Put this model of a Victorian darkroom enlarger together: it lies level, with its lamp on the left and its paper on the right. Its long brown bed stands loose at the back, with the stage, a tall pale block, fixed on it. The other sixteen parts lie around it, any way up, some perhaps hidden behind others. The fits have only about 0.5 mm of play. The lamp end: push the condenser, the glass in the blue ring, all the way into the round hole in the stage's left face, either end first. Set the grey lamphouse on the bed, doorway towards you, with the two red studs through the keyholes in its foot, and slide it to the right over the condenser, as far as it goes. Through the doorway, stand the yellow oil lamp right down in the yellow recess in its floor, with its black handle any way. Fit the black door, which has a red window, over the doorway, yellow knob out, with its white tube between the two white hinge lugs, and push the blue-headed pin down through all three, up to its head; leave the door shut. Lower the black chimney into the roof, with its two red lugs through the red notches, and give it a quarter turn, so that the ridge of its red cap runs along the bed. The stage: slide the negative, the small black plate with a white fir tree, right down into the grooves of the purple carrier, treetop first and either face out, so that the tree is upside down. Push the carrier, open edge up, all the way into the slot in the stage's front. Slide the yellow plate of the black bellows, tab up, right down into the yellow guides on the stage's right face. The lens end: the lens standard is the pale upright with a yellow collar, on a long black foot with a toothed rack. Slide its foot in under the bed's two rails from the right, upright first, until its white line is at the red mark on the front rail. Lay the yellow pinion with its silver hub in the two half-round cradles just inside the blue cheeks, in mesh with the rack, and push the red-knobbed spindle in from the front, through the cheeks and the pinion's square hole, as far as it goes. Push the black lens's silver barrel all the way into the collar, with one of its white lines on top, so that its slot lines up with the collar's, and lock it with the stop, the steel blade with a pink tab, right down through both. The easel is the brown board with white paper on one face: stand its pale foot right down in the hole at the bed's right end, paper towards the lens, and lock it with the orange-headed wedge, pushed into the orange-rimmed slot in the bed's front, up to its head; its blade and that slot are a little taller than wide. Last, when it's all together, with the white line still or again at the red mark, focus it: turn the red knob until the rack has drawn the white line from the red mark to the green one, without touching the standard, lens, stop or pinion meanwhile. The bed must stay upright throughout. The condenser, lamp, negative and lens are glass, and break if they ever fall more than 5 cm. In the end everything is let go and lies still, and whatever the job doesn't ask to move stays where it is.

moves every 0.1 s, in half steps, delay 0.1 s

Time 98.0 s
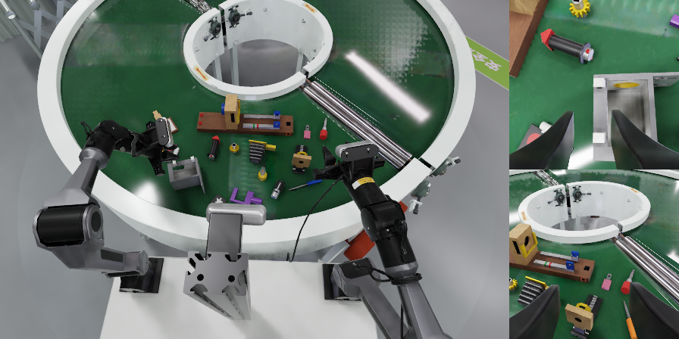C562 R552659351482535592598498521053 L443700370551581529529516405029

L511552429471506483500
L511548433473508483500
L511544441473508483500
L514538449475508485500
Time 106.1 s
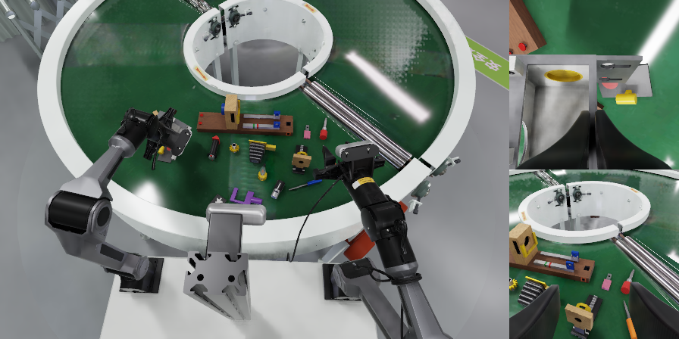C562 R552659351482535592598498521053 L435700386498589545453539421006

L508454592542538538494
L512452592542540538494
L518452589542542538494
L524450589542544538494
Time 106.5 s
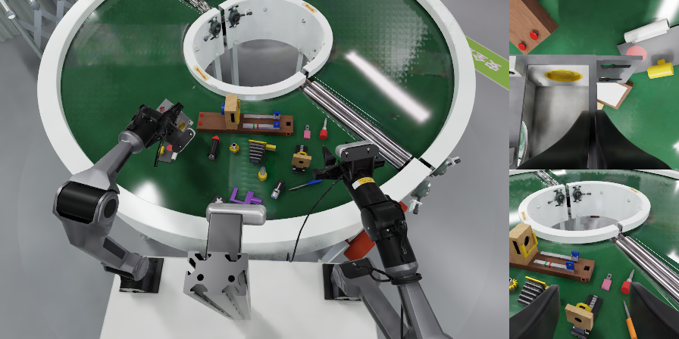C562 R552659351482535592598498521053 L435700395491584554434535433006

L532452585542546538494
L538452582542546538494
L544456578540548536494
L550456576538550534494
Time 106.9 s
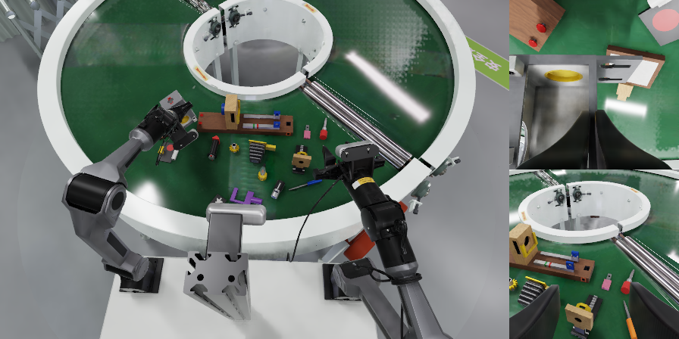C562 R552659351482535592598498521053 L437701404486576563418527450006

L557462571536552534494
L563468565534554534494
L571478557532556533494
L574484547527554529494
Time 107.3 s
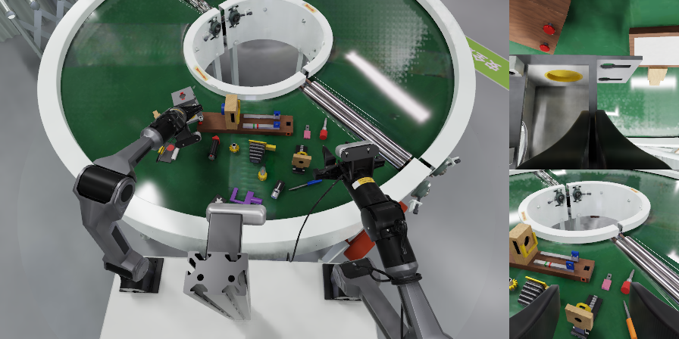C562 R552659351482535592598498521053 L442704411488569571406515469006

L564478535523544519494
L559484521519540515494
L553486514517536511494
L551488510516534509494
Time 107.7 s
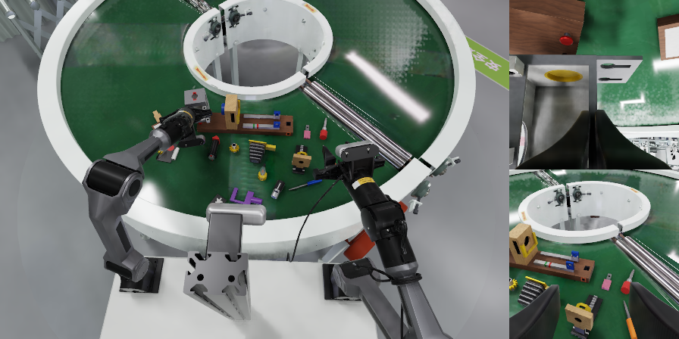C562 R552659351482535592598498521053 L448708415493565575401506485006

L548486508514530509494
L544480506514528507494
L542476504512524505494
L538476502512524503494
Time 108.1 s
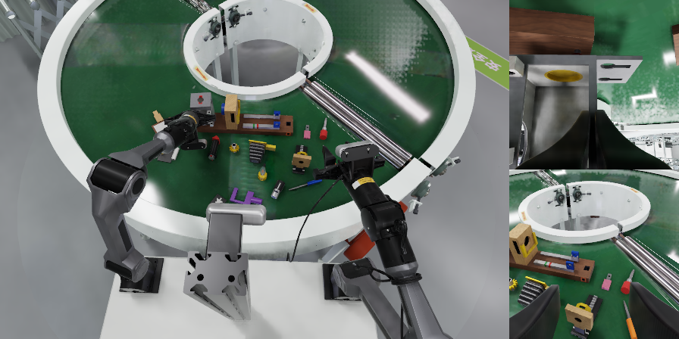C562 R552659351482535592598498521053 L451711415496564577400503492006

L538478502510522504494
L538480500510522504494
L538484498508522504494
L536484498508520504494
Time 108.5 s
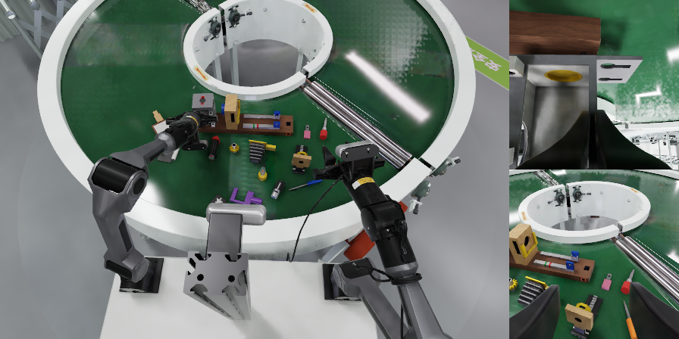C562 R552659351482535592598498521053 L452712416497563577400503494006

L534484498508520504494
L532482498508520504494
L530482499508520504494
L530482499506520504494
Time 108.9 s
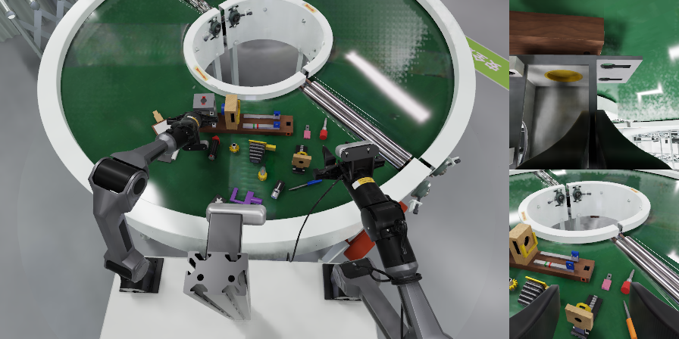C562 R552659351482535592598498521053 L453712416497563578400502495006

L530482499506518504494
L524482499506516504494
L516484499506510502494
L506484500504504500494
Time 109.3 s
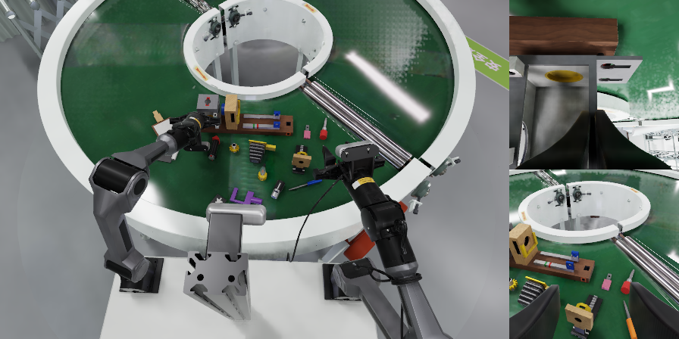C562 R552659351482535592598498521053 L456712415502562578400501502006

L500484502
L496486502
L494488502
L496492502
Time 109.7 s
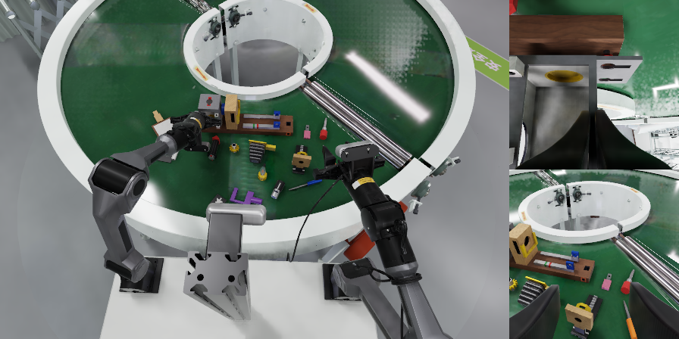C562 R552659351482535592598498521053 L457711415504561579400501504006

L496496502
L496498502
L498498504
L498496504
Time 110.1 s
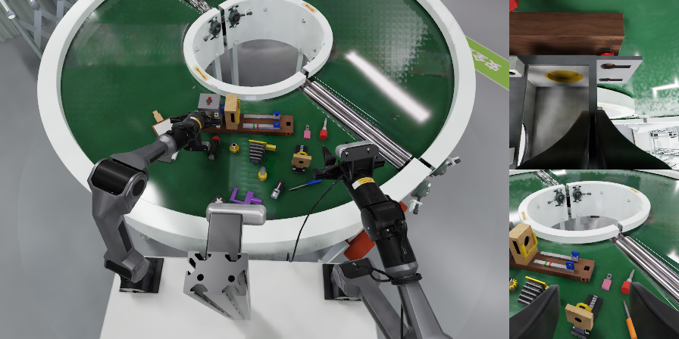C562 R552659351482535592598498521053 L457710415504561579400502504006

L498498502
L498498502
L498498502
L498498502
L500498502
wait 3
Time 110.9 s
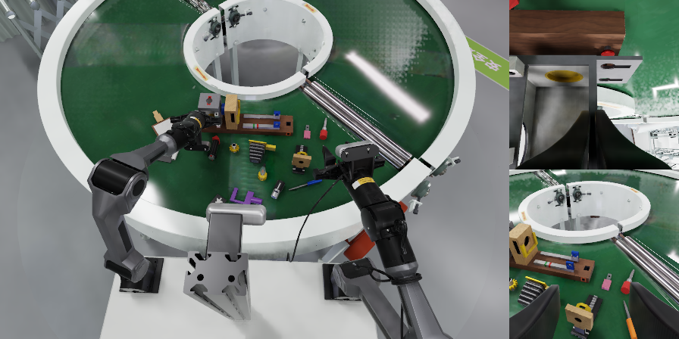C562 R552659351482535592598498521053 L457710415504561579400502504006

hold
L498504502
L500508504
L500508502
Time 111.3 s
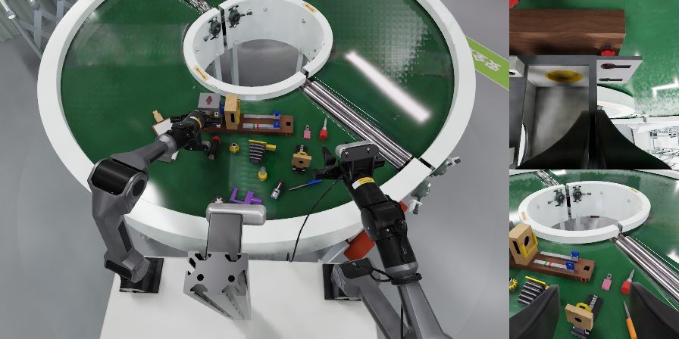C562 R552659351482535592598498521053 L457710415504561579400502504006

L500508502
L500514500
L502518500
L502520498
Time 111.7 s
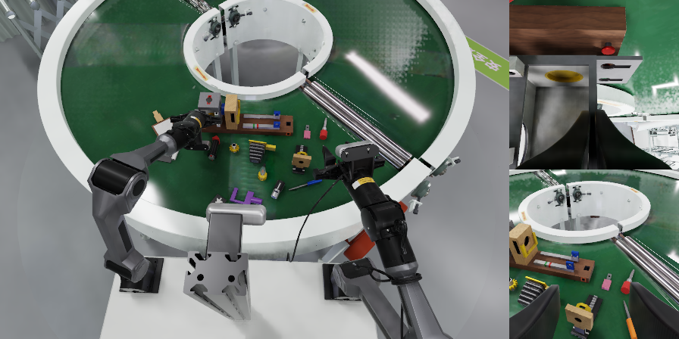C562 R552659351482535592598498521053 L457710416504560580400502503006

L500522496
L500524496
L500528494
L500528494494500502494
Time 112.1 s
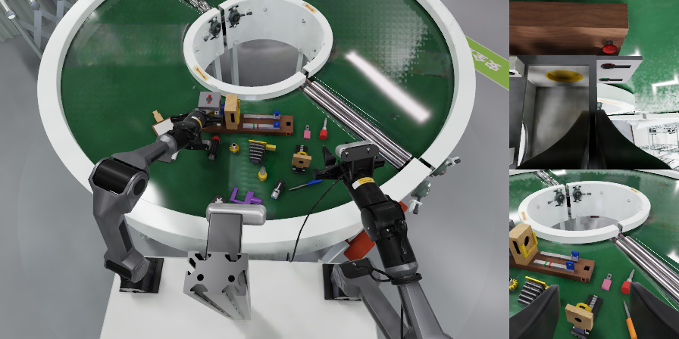C562 R552659351482535592598498521053 L458710416504559581400503503006

L498528494494500502494
L498524494494500502494
L498522494
L498520494
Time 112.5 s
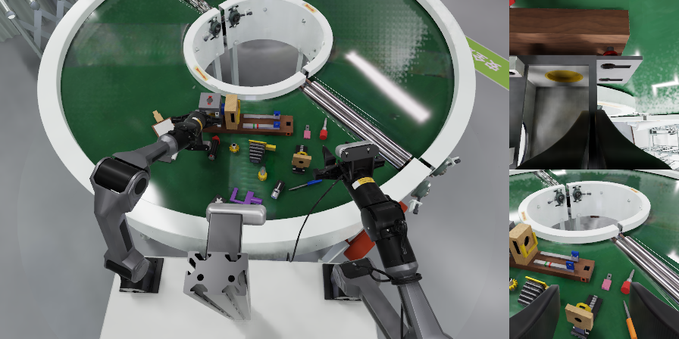C562 R552659351482535592598498521053 L458711416504559580400502503006

L498518494
L498516494
L498512494
L498512494
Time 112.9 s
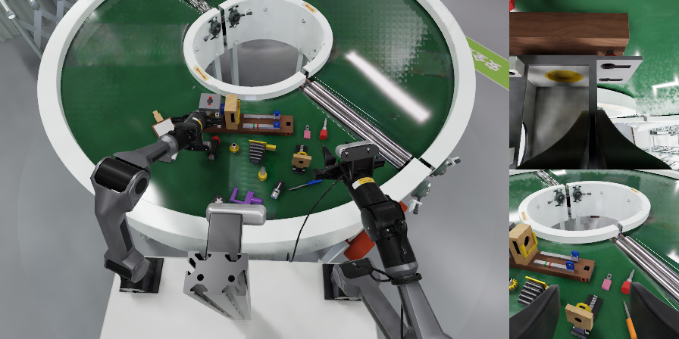C562 R552659351482535592598498521053 L458712416504560580400502504006

L498512494
L498512494
L498510496
L498510496
L498510496
L498510496
L498508496
L498508496
L498508496
L498508498
L498508498
L500506498
L500506498
L500506498
L498506498
L498506498
L500506500
L500506498
L500506498
L498504500
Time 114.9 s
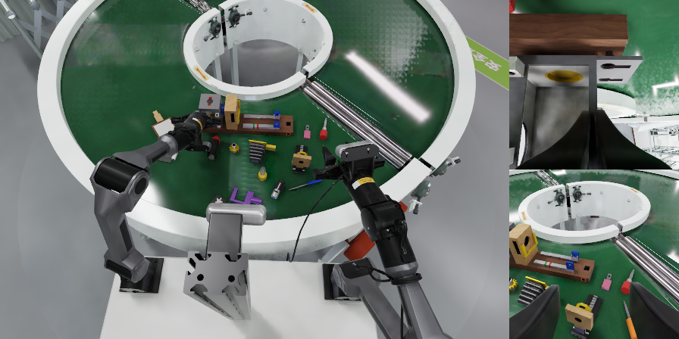C562 R552659351482535592598498521053 L458712416504560580400502504006

L498504500
L500500498500502502494
L500496498
hold
hold
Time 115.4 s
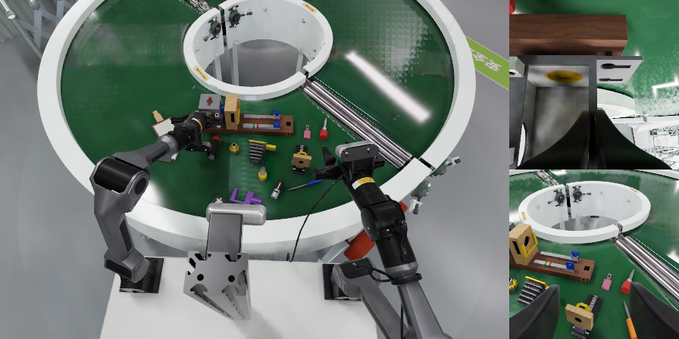C562 R552659351482535592598498521053 L458712416504560580400502504006

hold
hold
hold
hold
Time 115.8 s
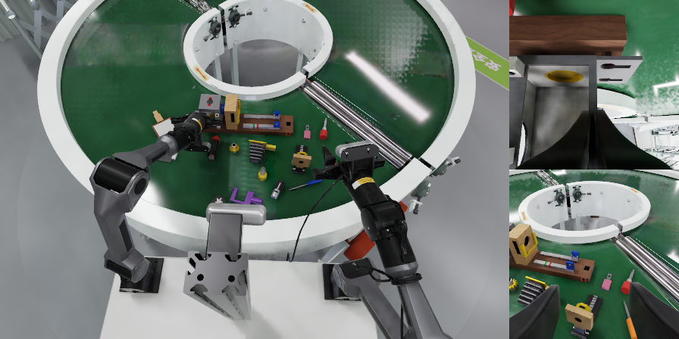C562 R552659351482535592598498521053 L458712416504560580400501504006

L500498498
L496500496504498500494
L496498496
L498486504506498500494
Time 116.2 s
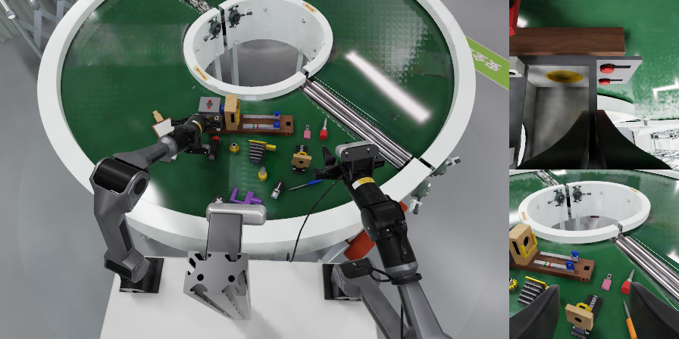C562 R552659351482535592598498521053 L457714414504561579400501504006

L498484506
L498484506
L496484506
L496486506
L496486506
L496486506
L496486506
L498488506
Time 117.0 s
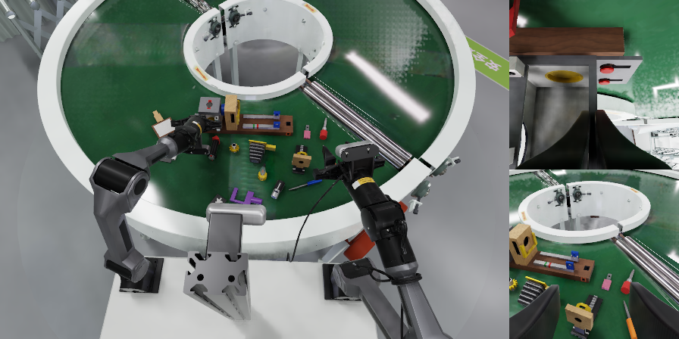C562 R552659351482535592598498521053 L457714414504561579400501504006

L498488506
L500488506
L502488506
L502490504
